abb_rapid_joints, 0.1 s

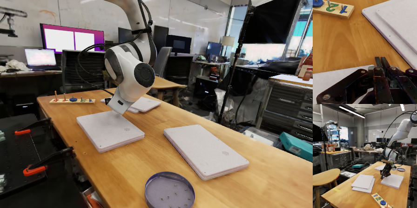R joints -13 29 3 -134 81 125 21, 484 85 54, 20 80 -57, 97 -25 -1, 2. Camera 107 -541 333, 67 66 -34, 72 -69 8
MoveAbsJ [-13.2,28.8,2.8,-133.7,81.3,125.4,21.2], vmax, fine, tool0;
g_MoveTo 2.0;

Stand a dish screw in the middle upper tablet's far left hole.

MoveAbsJ [-12.5,29.4,3.5,-134.2,82.5,126.6,20.1], vmax, fine, tool0;
g_MoveTo 0.1;
